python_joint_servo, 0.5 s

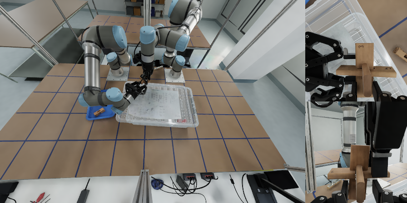R joints 97 -54 74 -23 -49 -179, 386 -16 285, -82 57 -2, 57 82 1, 42. L joints -119 -94 -91 -85 91 95, 393 9 320, 1 1 -100, -82 57 0, 28. Camera 870 7 819, -49 7 -87, 2 100 6
right.servo_j([1.690, -0.935, 1.292, -0.396, -0.855, -3.124])
right.gripper.move(0.042)
left.servo_j([-2.078, -1.633, -1.585, -1.488, 1.590, 1.662])
left.gripper.move(0.028)

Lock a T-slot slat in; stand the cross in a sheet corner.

right.servo_j([1.666, -0.898, 1.237, -0.378, -0.879, -3.125])
right.gripper.move(0.043)
left.servo_j([-2.077, -1.634, -1.587, -1.489, 1.589, 1.663])
left.gripper.move(0.000)
